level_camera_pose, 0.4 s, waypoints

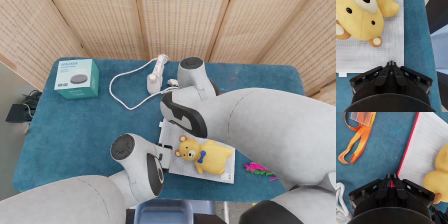R 100 718 262, 8 98 -16, 12 -17 -98, 9. L -27 728 58, 27 96 -3, -17 2 -98, 1. Camera 754, 0 93 36, 100 0 0
R525679316508598484512483402009 L493682265527596497483502402001

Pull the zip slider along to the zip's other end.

R517682317508598481512480403000 L494685265524597495483500402000
